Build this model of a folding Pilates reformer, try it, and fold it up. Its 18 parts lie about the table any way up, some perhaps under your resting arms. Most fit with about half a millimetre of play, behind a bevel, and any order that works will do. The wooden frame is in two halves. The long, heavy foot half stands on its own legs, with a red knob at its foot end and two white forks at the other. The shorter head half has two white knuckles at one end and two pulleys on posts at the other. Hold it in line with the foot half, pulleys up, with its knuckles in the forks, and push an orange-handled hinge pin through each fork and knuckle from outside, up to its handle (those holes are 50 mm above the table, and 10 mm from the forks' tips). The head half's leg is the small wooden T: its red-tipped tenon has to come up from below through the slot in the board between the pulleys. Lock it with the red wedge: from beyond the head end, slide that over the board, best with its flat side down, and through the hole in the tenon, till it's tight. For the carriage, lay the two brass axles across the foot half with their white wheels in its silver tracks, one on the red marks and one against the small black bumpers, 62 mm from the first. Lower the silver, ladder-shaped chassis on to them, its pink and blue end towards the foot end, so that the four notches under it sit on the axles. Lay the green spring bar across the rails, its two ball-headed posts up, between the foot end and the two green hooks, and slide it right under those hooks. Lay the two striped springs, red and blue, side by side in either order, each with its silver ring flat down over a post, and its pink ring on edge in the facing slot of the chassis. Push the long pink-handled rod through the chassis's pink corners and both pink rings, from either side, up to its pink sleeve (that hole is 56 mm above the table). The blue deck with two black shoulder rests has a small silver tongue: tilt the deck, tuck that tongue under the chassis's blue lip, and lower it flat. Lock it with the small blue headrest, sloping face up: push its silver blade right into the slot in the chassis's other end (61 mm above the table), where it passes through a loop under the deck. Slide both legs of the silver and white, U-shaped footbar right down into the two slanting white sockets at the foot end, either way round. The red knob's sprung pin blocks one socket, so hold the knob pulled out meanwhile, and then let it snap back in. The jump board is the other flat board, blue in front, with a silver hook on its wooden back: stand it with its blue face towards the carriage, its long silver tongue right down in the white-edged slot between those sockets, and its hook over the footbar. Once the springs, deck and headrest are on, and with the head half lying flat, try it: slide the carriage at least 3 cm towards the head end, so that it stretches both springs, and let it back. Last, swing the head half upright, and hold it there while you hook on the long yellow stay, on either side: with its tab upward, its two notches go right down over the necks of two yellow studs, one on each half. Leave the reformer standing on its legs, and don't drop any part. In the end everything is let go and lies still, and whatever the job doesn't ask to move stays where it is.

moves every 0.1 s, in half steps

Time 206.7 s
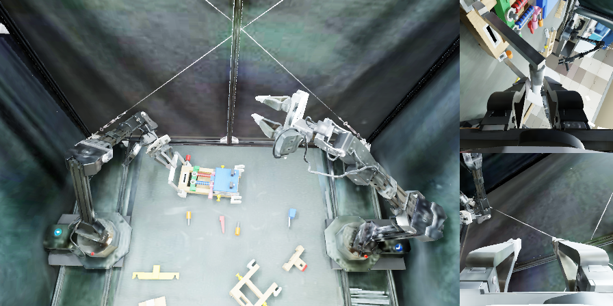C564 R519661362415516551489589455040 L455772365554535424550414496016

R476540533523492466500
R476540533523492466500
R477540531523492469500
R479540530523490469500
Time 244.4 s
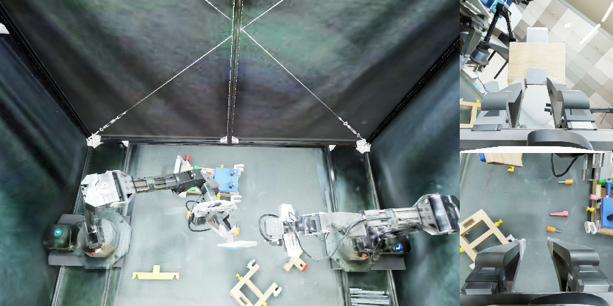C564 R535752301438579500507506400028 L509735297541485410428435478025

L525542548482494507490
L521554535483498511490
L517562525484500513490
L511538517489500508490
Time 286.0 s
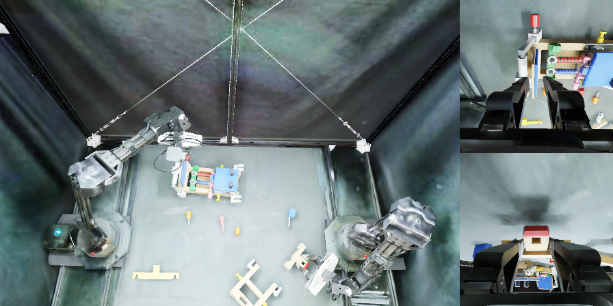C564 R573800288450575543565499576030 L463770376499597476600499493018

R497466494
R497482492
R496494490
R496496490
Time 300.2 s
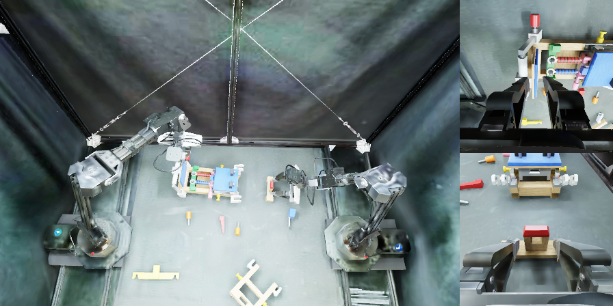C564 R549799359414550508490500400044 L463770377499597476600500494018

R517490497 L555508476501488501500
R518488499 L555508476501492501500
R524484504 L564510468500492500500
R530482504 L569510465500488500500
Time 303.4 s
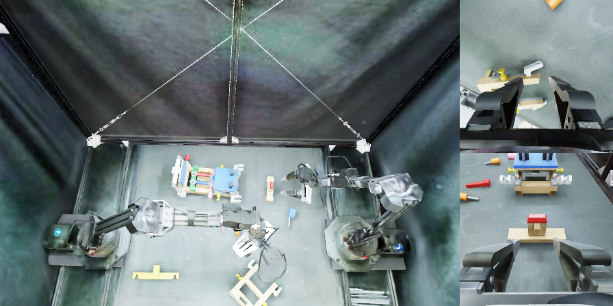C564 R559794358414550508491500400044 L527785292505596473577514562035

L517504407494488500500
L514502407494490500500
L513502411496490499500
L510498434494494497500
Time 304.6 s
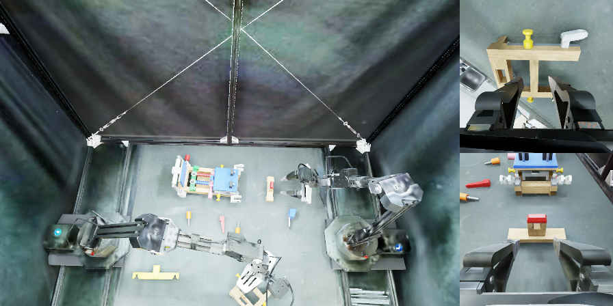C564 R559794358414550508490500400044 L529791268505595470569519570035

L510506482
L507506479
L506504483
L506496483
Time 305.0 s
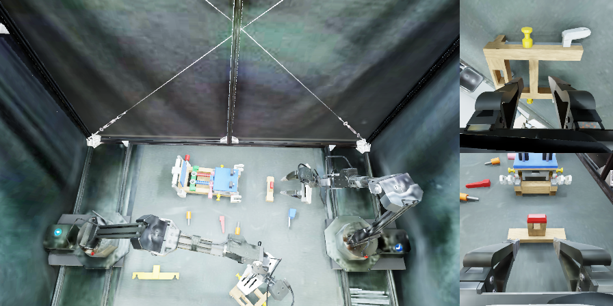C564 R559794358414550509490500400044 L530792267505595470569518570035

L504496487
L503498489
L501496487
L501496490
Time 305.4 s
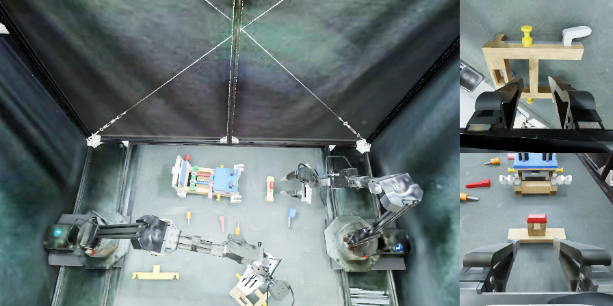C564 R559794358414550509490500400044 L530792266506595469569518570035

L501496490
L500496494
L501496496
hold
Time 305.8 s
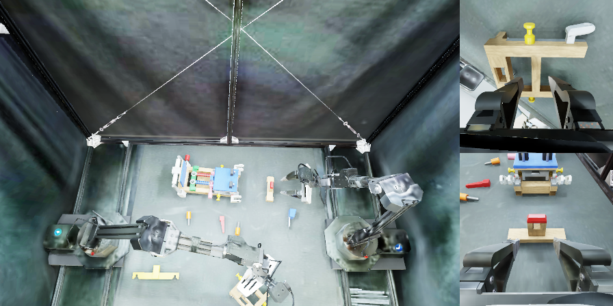C564 R559794358414550509490500400044 L530792265506595469569518570035

hold
L501496501
hold
L501514496
L501528490
L500538486
L499544487
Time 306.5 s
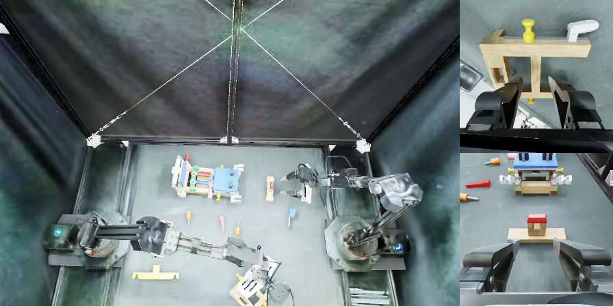C564 R559794358414550508490500400044 L531795264508595469569517570035

L497536492
L497528497
L497520500
L497516500
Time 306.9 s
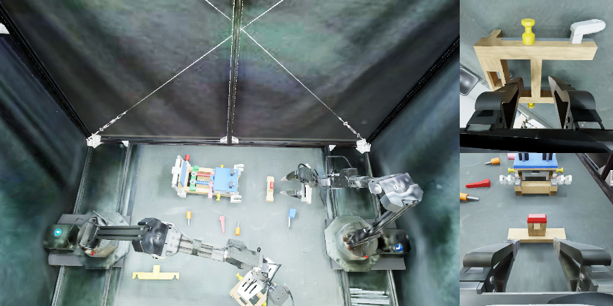C564 R559794358414550508490500400044 L531798263507595469569518570035

L497514500
L497514500
L497510500
L497512500
L497508500501500501465
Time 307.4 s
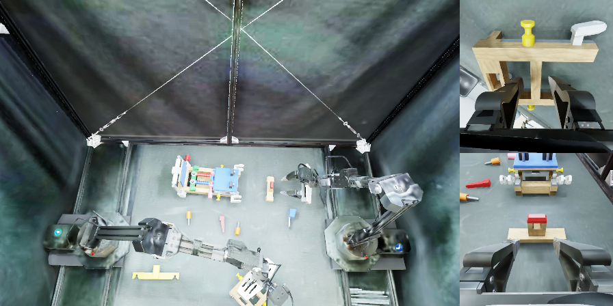C564 R559794358414550508490500400044 L531799263507595469569518570028

L497506500501500501465
L497502500501500501479
L499502499500500500487
L499504501500500500487
L499500499500500500487
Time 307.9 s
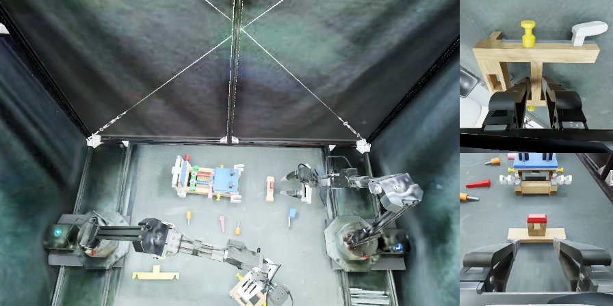C564 R559794358414550508490500400044 L531799263507595469569518570014

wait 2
L499494501
L499484501
L499470501
L499456501
L501442499
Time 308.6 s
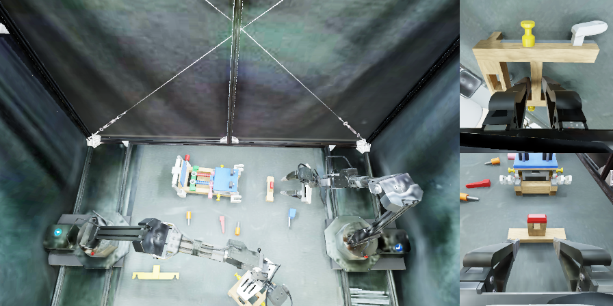C564 R559794358414550508490500400044 L529798263504595470569520570014

L508430500
L510440499499500493490
L510452499499500493490
L513458499499498493490
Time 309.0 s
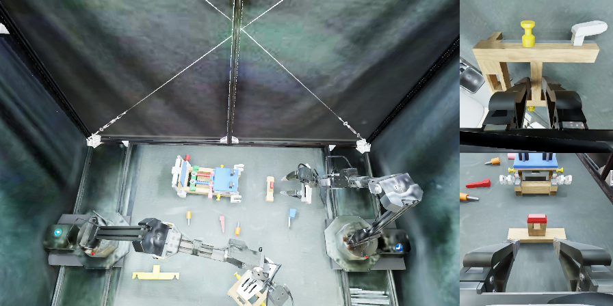C564 R559794358414550508490500400044 L529794263503595470568520570014

L510460499499498493490
L510464499499498493490
L510466499499500493490
L508470497499500493490
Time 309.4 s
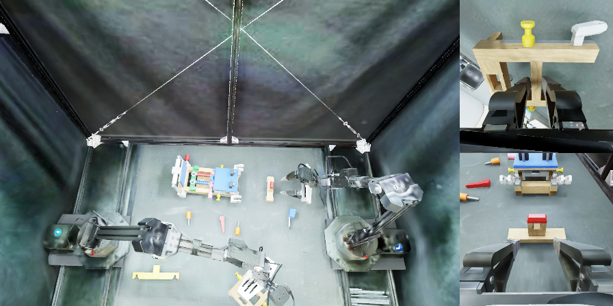C564 R559794358414550508490500400044 L530792263504595470569519570014

L504480499
L503488500
L503496500
hold
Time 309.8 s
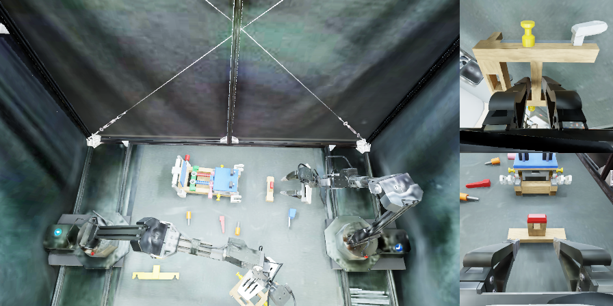C564 R559794358414550508490500400044 L530789263506595469569518570014

hold
R483480483496488507500
R465456467490478513500
R455440452487468516500
R452432446489462514500
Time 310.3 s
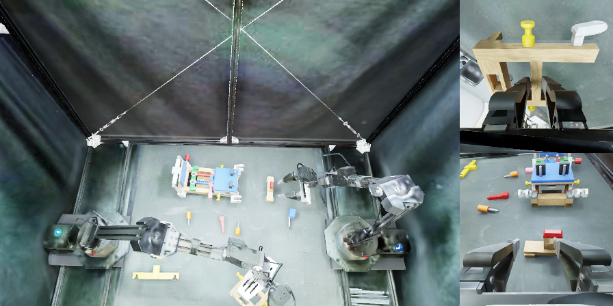C564 R554788351410544494503491400044 L530789263506595469569518570014

R462432439489458511490
R468434436486458508490
R479440436486458503494
R486444435486458500500 L500504500
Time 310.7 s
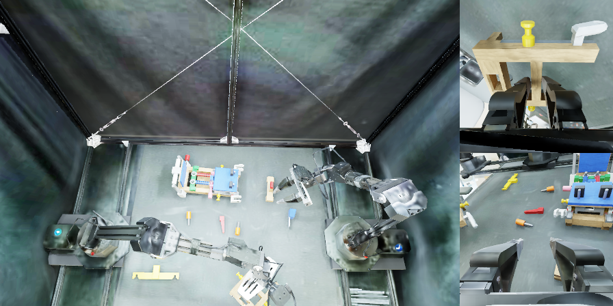C564 R550777338415538464529479407035 L530789263507595469569518570014

R496448436487458496500 L500502500
R501450436487460493500
R504462453493470493500 L497504500
R503474472497480494500 L497504500
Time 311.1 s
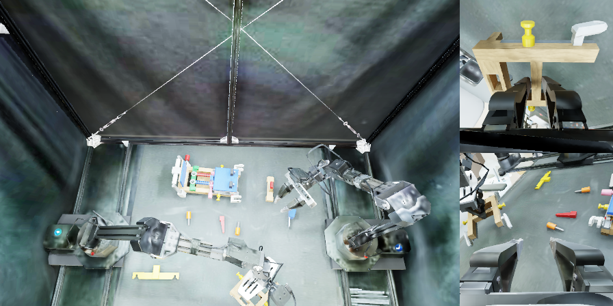C564 R551771329424539447544470415035 L531789263507595469569518570014

R501480484500486497500 L497506500
R500482489500488497500 L497506500
R500484489500488497500 L497504500
R500484489500490497500
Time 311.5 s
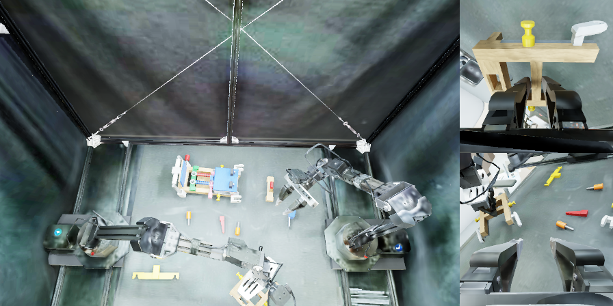C564 R552770326429540441548466419035 L530789263506595469569518570014

R499486493501492499500
R497488500
R494490503
R493492504
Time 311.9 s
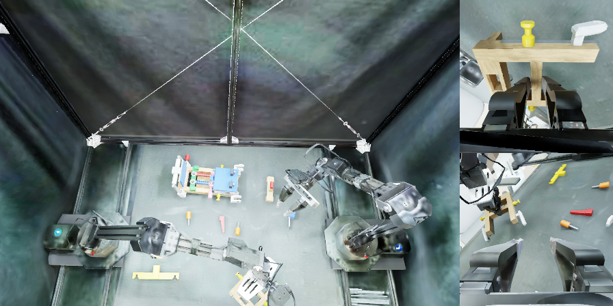C564 R552769325431540440550465420035 L530790263506595469569518570014

R493490504
R494492503
R497494503
R497496503
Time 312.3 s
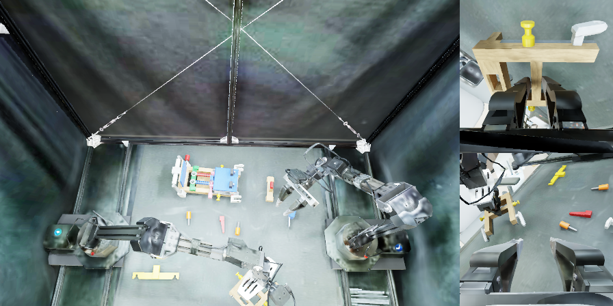C564 R552768326431540440550467420035 L530790263506595469569518570014

L501496499
hold
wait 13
L510476524511492494490
L517456548520484489490
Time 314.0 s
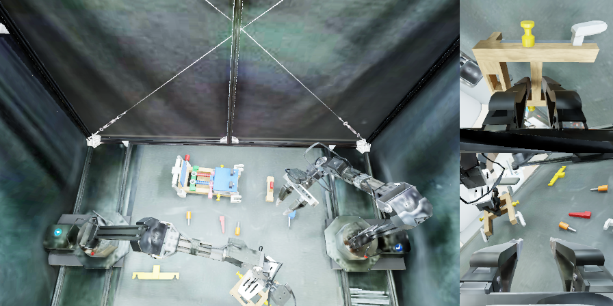C564 R552768326431540440550467420035 L531788265508596473567515573014

L524428566527478482490
L528412576530476476490
L525406582530474476490
L523404582528472475490
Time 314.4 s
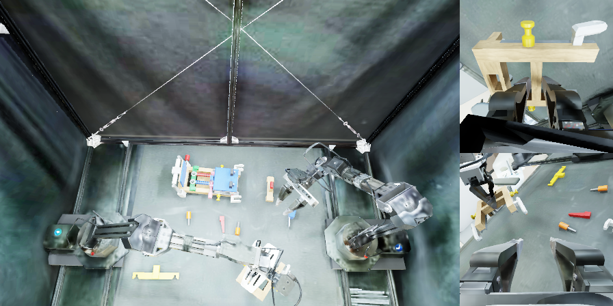C564 R552768326431540440550467420035 L535774276522597492557494582014

L518402583527472473490
L517398585528472472490
L511404588527470473490
L507410589528468475490
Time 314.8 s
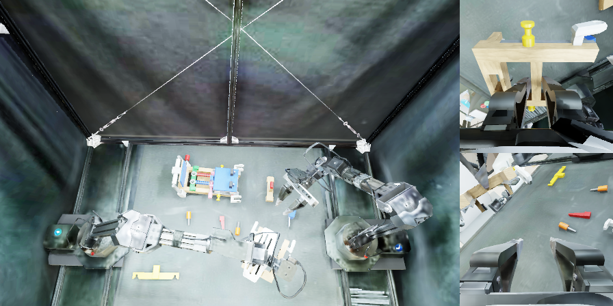C564 R552768326431540440550467420035 L537757289537592511540473588014

L499442583527464482490
L491474579528462489490
L483512574528462497490
L480530568530462501490
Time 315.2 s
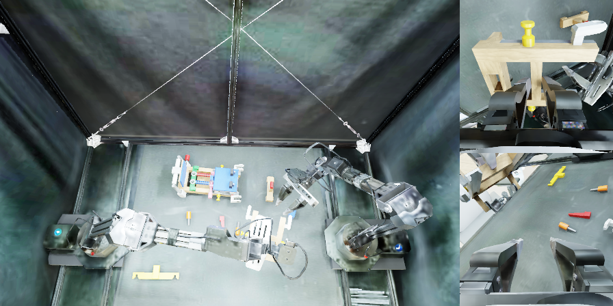C564 R552768326431540440550467420035 L536752302539586533517458589014

L477532562531462500490
L477532557533464499490
L479532552535466499490
L479530552537468497490
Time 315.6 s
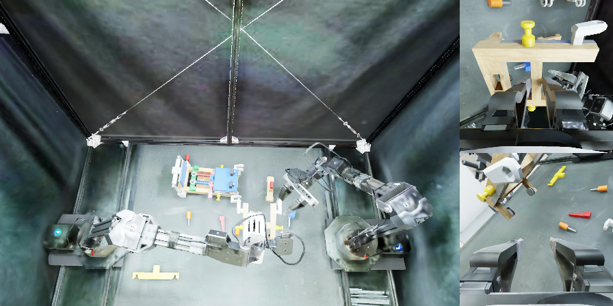C564 R552768326431540440550467420035 L532754311531577555495443582014

L480530551537470494490
L482530549540470494490
L483522545541474490490
L484518541542476489490
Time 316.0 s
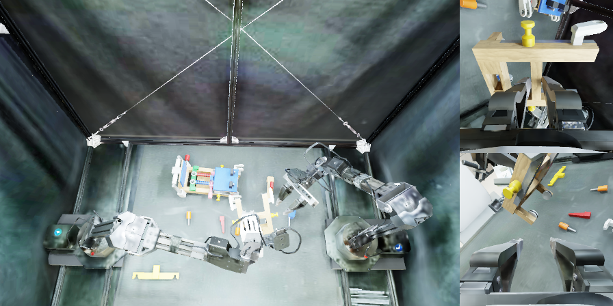C564 R552768326431540440550467420035 L528755318525563574476430567014

L489512537542480486490
L490508533542482483490
L493504527544486482490
L494500523544488479490
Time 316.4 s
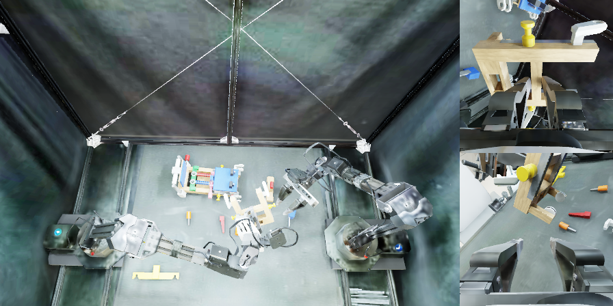C564 R552768326431540440550467420035 L527753323523542588459422548014

L497498517544492479490
L499496510542496477490
L503492503541500476490
L506492497542504475490
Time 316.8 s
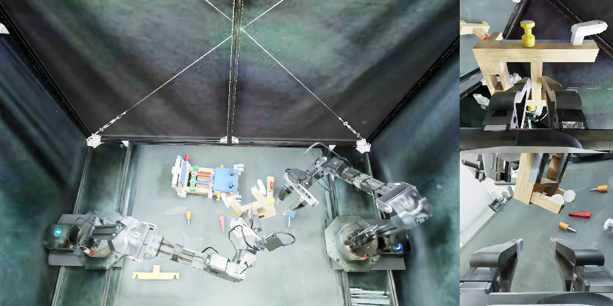C564 R552768326431540440550467420035 L526749325525519595443423530014

L507490490542508475490
L510492484541512473490
L513492479538514473490
L513492473537518475490
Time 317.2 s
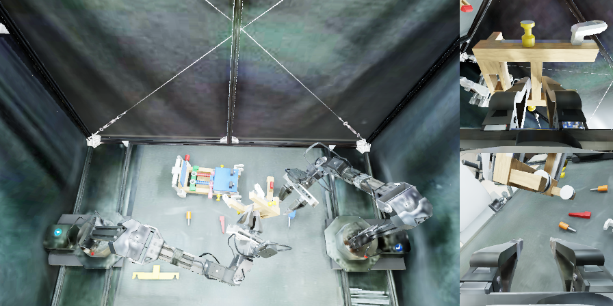C564 R552768326431540440550467420035 L528745323532494595430431520014

L514496466535520476490
L514496460534524475490
L517502458534526477490
L517504458535530482490
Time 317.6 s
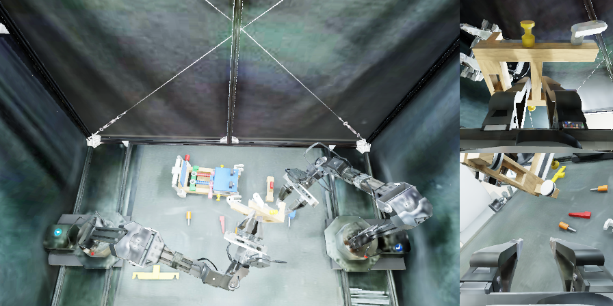C564 R552768326431540440550467420035 L530741316542470586420443519014

L520514466540528494490
L523526475544526507490
L524538482544522516490
L524546490544520521490
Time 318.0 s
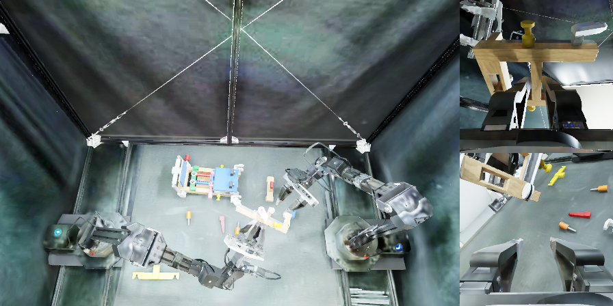C564 R552768326431540440550467420035 L533742312554456572425437517014

L521556493544520524490
L520560492542520525490
L518564487540520525490
L514564486533518524490
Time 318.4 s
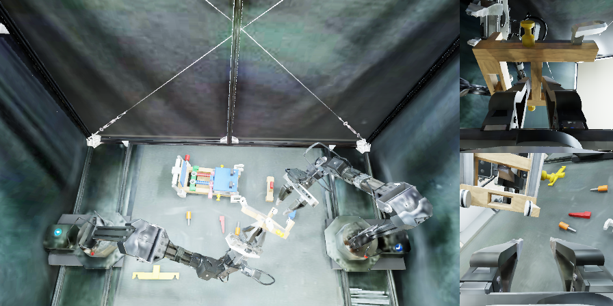C564 R552768326431540440550467420035 L536748310566449555434426511014

L511560489527516521490
L504548493518510516490
L501544496516508513490
L501544496514508514490
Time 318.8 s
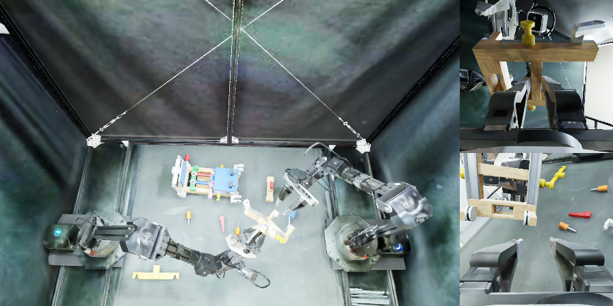C564 R552768326431540440550467420035 L538752308573449546439421508014

L501546496514508514490
L501548499513506513490
L501546499513506513490
L500548497513506513490
